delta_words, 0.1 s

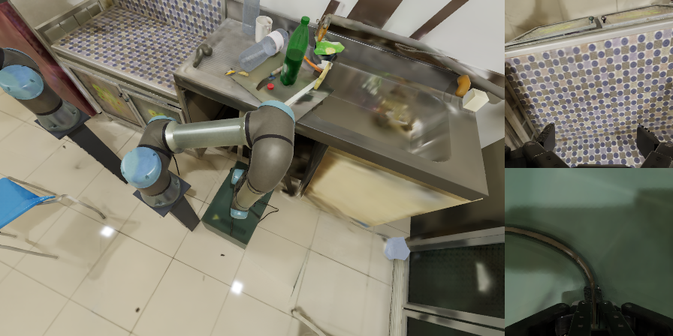R 96 1137 374, -17 99 3, 15 0 99, 5. L -650 399 971, 25 89 38, -83 0 56, 88. Camera 1447, 8 89 45, 100 -9 0

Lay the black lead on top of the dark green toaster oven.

R left 2 down 1 away 1 tipleft 1 open 11
